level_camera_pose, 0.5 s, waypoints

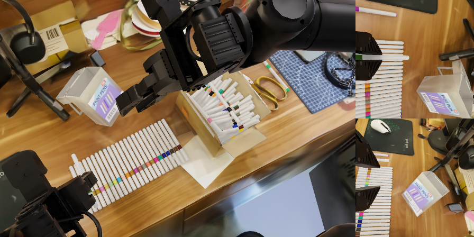R -91 539 292, -58 82 -1, 71 51 49, 34. L -206 669 177, -10 87 48, 86 -16 48, 9. Camera 768, 0 90 44, 100 0 0
R477635323442582499571551549034 L448667294490587548586484548009

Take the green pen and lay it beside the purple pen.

R478635324443582500572550549035 L434683284479591537586500550000
